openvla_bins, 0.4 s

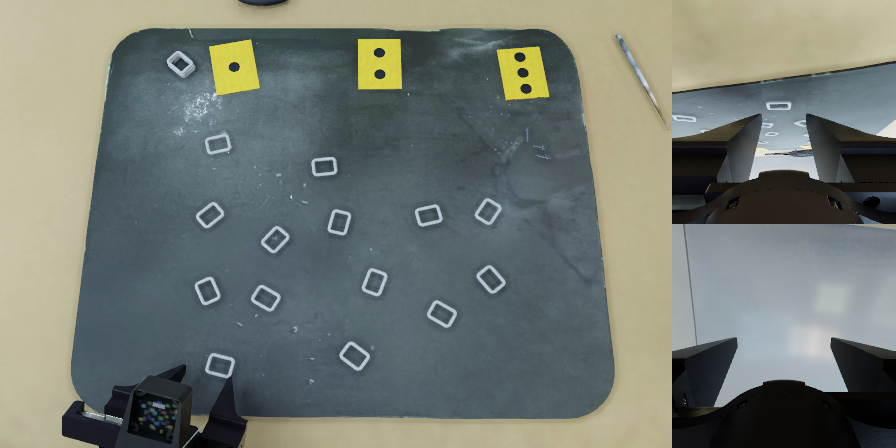R 356 -46 580, 18 -93 32, -98 -12 19, 88. L -115 138 670, 18 -42 89, -97 -23 9, 40. Camera 706, -1 -35 -94

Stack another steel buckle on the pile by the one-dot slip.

128 128 128 128 128 128 255 135 119 144 128 129 127 112
